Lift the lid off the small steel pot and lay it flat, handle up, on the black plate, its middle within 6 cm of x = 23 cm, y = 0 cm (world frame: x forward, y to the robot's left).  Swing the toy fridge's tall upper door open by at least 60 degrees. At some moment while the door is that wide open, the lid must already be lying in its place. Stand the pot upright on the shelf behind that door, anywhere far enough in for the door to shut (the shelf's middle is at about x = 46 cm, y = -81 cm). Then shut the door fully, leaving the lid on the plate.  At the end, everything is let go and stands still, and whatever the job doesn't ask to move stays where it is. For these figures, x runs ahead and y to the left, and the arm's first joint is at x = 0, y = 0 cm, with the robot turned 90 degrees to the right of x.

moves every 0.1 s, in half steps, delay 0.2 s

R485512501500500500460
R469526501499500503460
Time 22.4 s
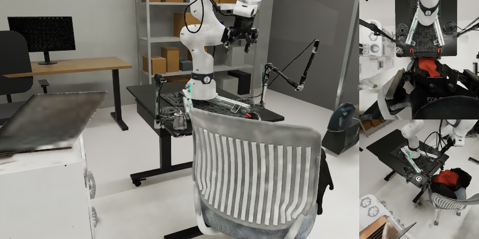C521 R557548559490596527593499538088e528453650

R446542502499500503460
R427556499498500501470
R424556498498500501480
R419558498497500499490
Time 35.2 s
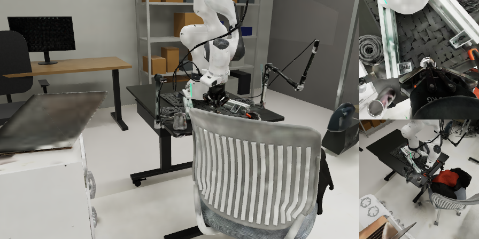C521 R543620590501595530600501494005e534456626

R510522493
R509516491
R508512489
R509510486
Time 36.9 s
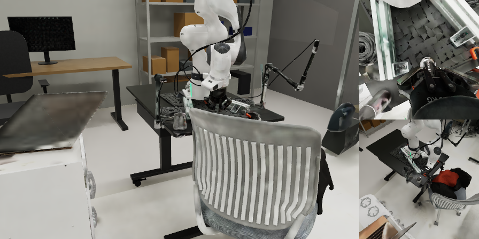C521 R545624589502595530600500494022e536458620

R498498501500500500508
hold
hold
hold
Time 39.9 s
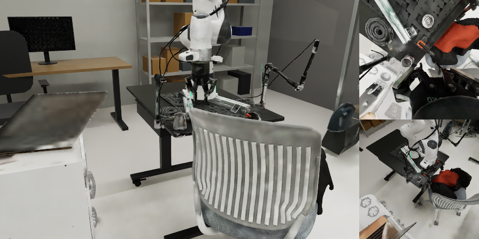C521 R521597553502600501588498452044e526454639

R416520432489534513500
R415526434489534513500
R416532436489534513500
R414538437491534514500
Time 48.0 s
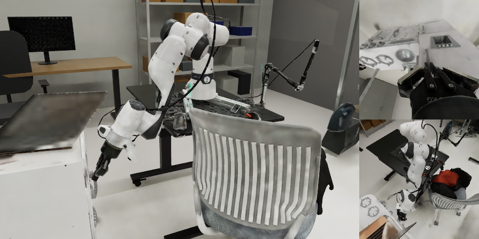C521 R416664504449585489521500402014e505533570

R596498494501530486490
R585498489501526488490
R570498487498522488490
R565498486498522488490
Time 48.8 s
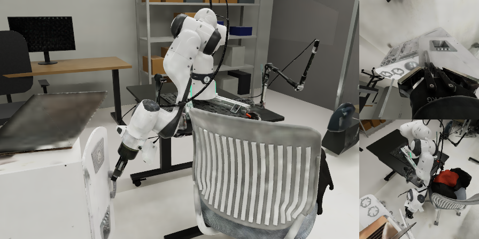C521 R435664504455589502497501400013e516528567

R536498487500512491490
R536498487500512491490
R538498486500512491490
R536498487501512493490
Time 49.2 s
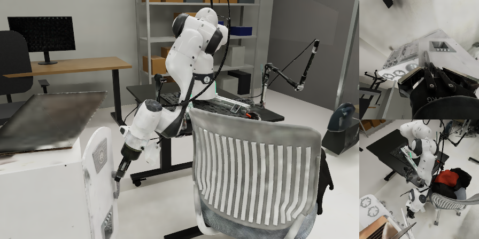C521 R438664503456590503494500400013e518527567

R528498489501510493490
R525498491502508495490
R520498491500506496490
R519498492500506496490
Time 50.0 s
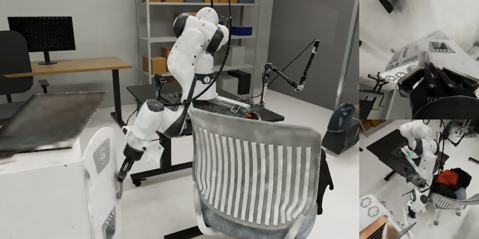C521 R442664502458591504489500401013e519526567

R507498496
hold
hold
hold
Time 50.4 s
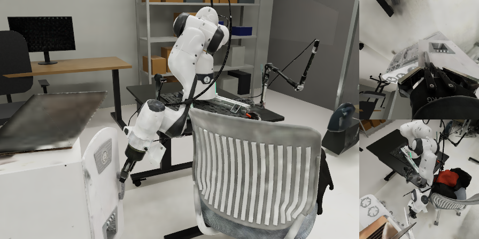C521 R444664501459591505487500401013e519526567

hold
R496498500
R496498500
R496498500
R496498500
hold
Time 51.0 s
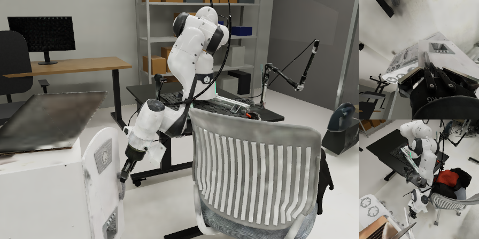C521 R444664501460591505487500401013e518526567

hold
hold
R497498499501500502540
R497498499501500502540
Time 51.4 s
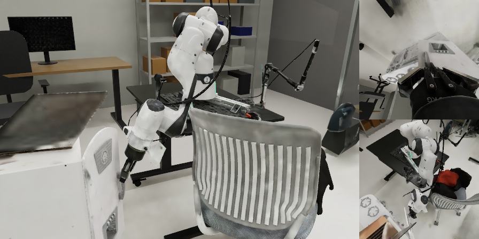C521 R444664501460591505488500401013e518526567

R497500499501500502540
R497504511503502501540
R498510517503502501540
R497512520503504501540
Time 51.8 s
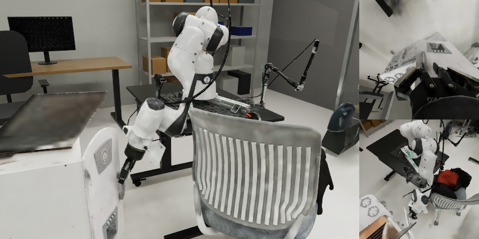C521 R444662499460591504489499401034e518526567

R498510517503504501535
R499508514503504501525
R498506508501502502515
R497504504500502500506
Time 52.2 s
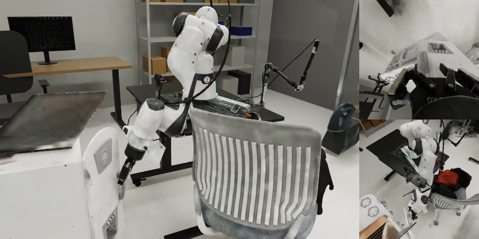C521 R444663500460591505489500401078e518525567

hold
hold
hold
hold
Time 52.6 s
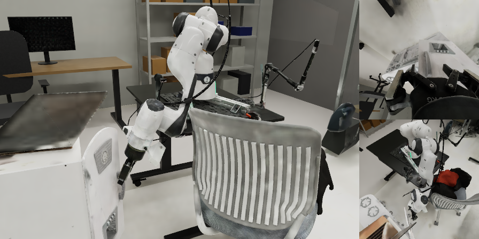C521 R444664501460591505488501401088e518526567

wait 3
R504480507500500504500
R509458516501500506500
R512424523500498509500
R521392530501498511500
R525366521499492507500
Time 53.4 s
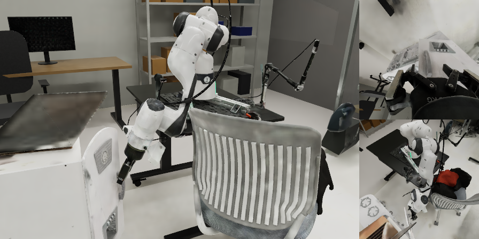C521 R443662502458591506488501401088e519524567

R525350514498488505500
R526348506498480501500
R522348502499474498500
R521354498501466497500
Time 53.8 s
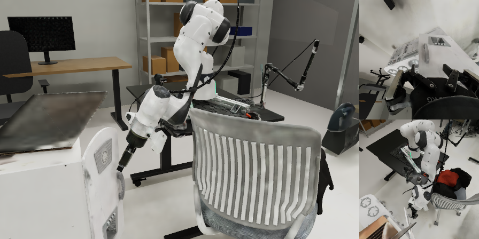C521 R443646501453588505491501400088e526514569

R521358493501462497500
R523362488501456497500
R525364484498450496500
R521376484499444498500
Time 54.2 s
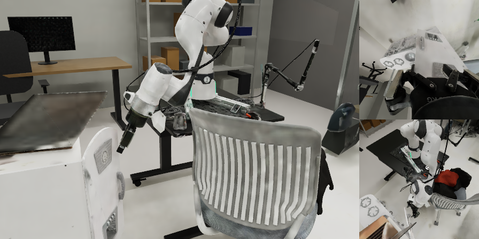C521 R444626498451587498505501400088e527499574

R517386484499442498500
R492426486497444504500
R472462486493448508500
R450500484491456512500
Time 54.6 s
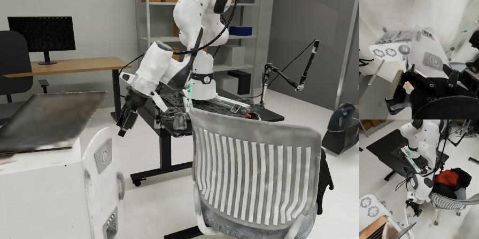C521 R444608493452587487529502404088e526488581

R436526482490464515500
R453528484491476512500
R477538478494478510500
R500542470495480507500
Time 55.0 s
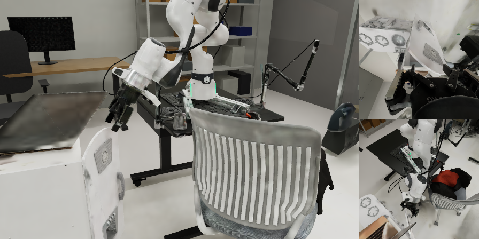C521 R436606492450583475547501411088e521487582

R534532461497478504500
R558524460498478501500
R579512457502472495500
R594500456504468491500
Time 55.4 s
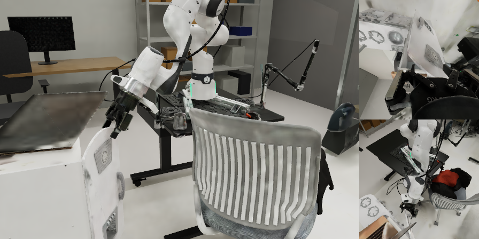C521 R435612490451582470553501415088e519492579

R580494464504470491500
R579484469506470490500
R580480475509470488500
R580480480510470490500
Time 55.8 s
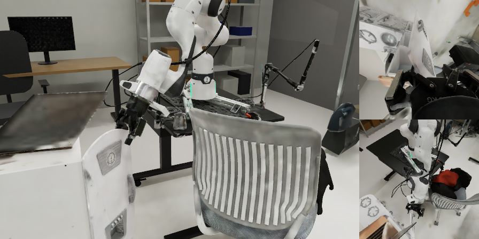C521 R448615484458584466563501422088e519492579

R581480482512470489500
R576482484511472492500
R567484489510476493500
R557486492508478494500
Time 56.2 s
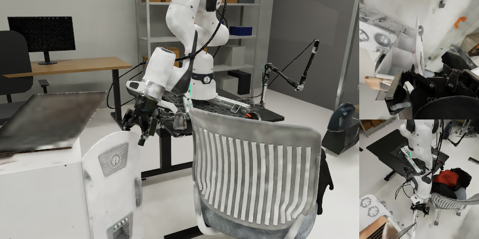C521 R459615480467588465573500431088e516489582

R542486498509482495500
R534488500507484496500
R530486500507486496500
R527488499505488497500
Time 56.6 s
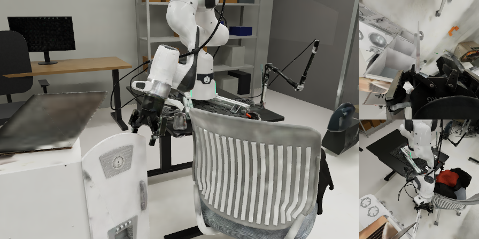C521 R466615479473590465578500437088e514487583

R527488499505488497500
R527488499505490497500
R527488499505490497500
R523488501505490497500
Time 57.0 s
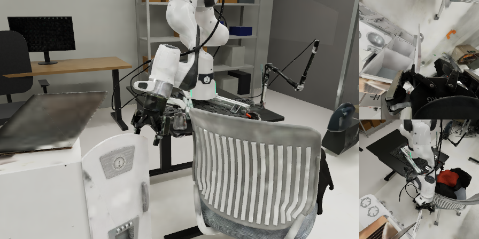C521 R470614478475591466581500441088e513487584

R517488502504492498500
R513488502504494498500
R509488504
R508488502
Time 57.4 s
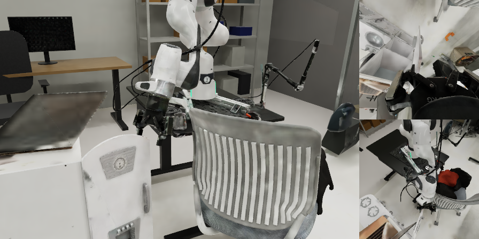C521 R472614478477591466582500443088e513486584

R508488502
R508488502
R506490503
R506492503
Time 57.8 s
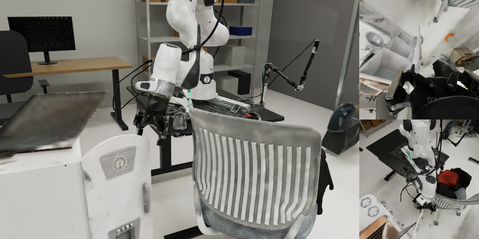C521 R473614478478592467583500444088e512486585

R505496504
R503500505
R501504506
R501504506
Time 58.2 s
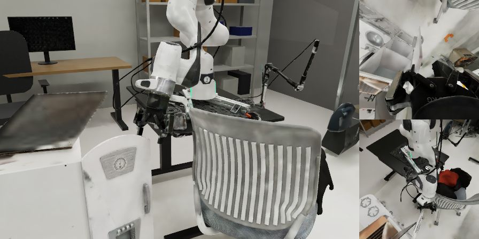C521 R473612477478592467584500445088e513485585

R500502504
hold
hold
hold
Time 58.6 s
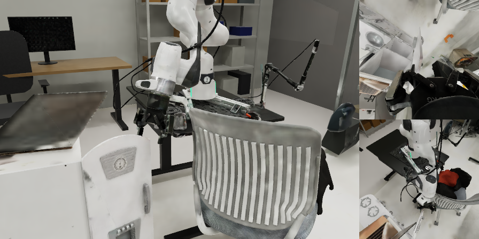C521 R473613478479592468584500445088e513485586

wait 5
R500484513498506501500
R502468529498512501500
R505446552498522501500
R508430570499528503500
R515432587497534504500
R522442600497538504500
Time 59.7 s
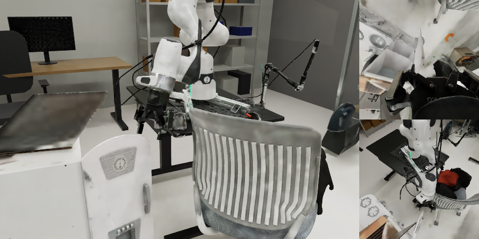C521 R473610481478592468582500442088e514482587

R522458588499532503500
R525468589497532504500
R523470590497532506500
R519472583495532507500
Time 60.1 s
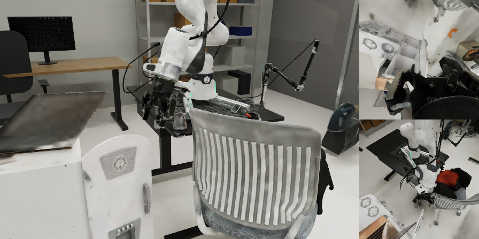C521 R475601493471591471570500429088e523472596

R525472584493532508500
R530472586493534508500
R529474584494534510500
R535476586492538511500
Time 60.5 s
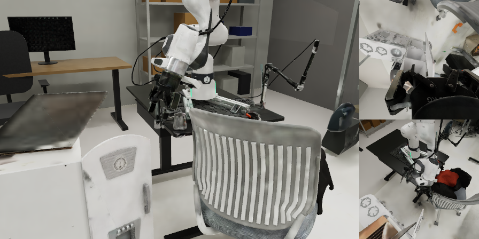C521 R478599506464590474559501419088e529467603

R537478587493540513500
R532480576493536513500
R535482574491538514500
R535484574491538516500
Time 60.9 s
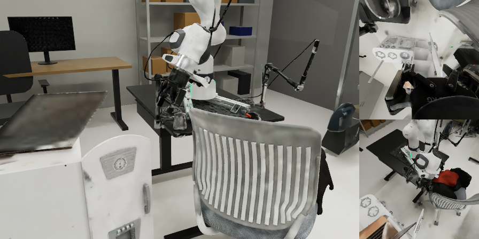C521 R484597519456587480544502410088e534462610

R530484564491536514500
R534488563491536516500
R534488563492538518500
R528488553492534518500
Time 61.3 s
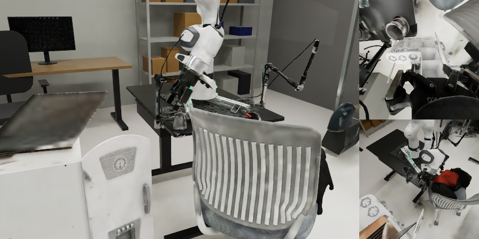C521 R490598530449585487529503404088e535459617

R535494552492534518500
R537500553491536521500
R536500546493532520500
R538504541494530519500
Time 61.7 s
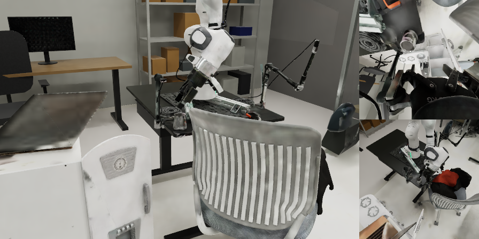C521 R497599542441580497510503401088e535458621

R532506530494528519500
R526506523494526519500
R519506515494524519500
R512504505493518517500
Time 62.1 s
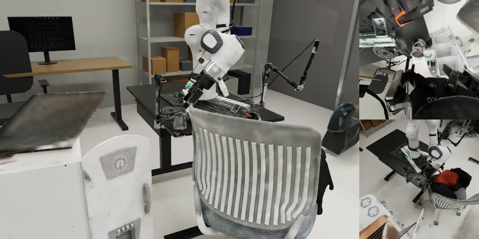C521 R504602551436577505496504400088e538458621

R508504498495516516500
R505502493495512516500
R503500489494512514500
R503498485494510514500
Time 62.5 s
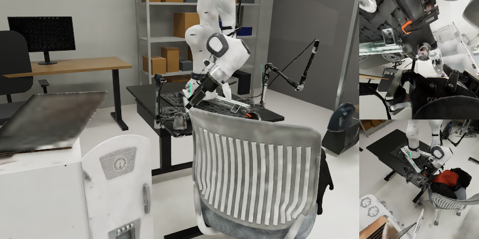C521 R507604556434575511488504401088e542459620

R504496482494510514500
R506496481494510514500
R503494476494508514500
R498492471494506514500
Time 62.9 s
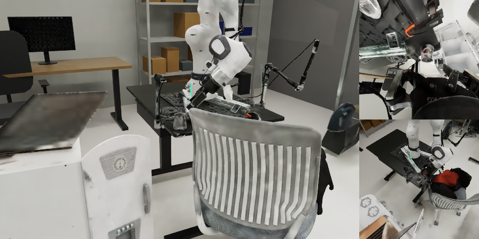C521 R508605559434573514484504401088e545460618

R495490469493504513500
R495488469493502513500
R495488469492502511500
R495488469492502511500
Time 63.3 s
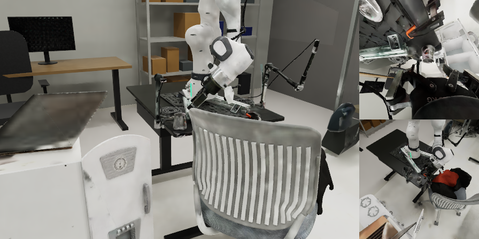C521 R509606560433572516481504402088e547461617

R496490471494502510500
R494492480497500506500
R494496489
R496500497e512502501
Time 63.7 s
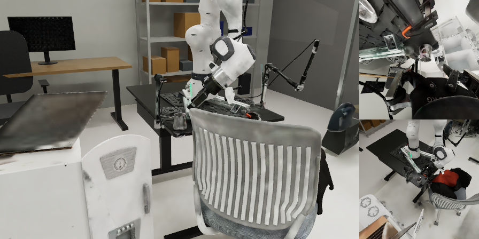C521 R509605557430570515480501402088e549462617

Re506500503
hold
R502502504
R502502504
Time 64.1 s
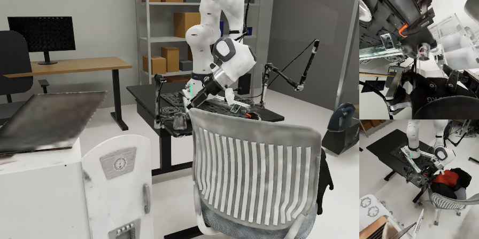C521 R509604555429569514480500402088e551462616

R502504504
R502504504
R504504503
R504504503
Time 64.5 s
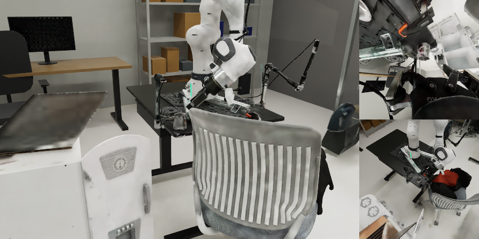C521 R508604555429568515480500402088e551462616

R504504503
R504504503
R501502502
hold
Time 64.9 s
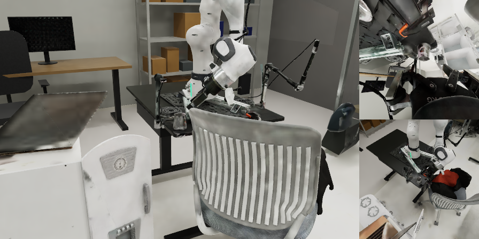C521 R509604556429569515480500402088e551462616

hold
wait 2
R491516509
R483532518
R469548523
